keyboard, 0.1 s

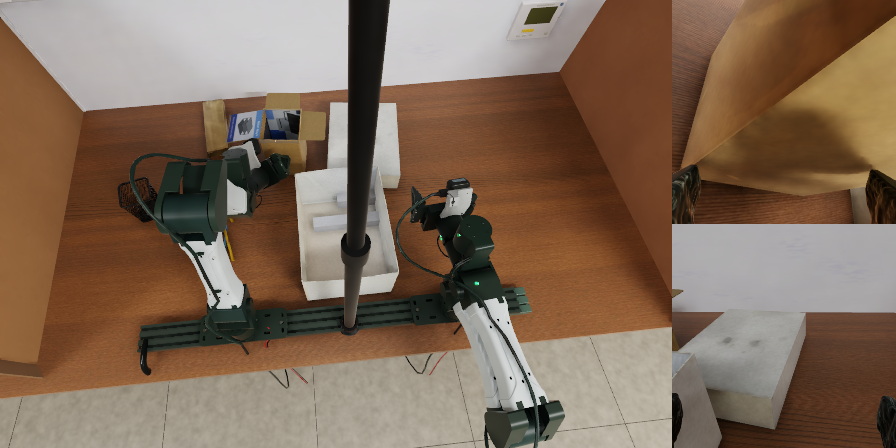R 213 702 450, -21 8 98, 98 5 20, 93. L -181 821 610, 36 47 81, 80 -60 -1, 82. Camera 890, -1 89 46, 100 2 0

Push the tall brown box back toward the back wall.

L> a2 w14 q1 x1
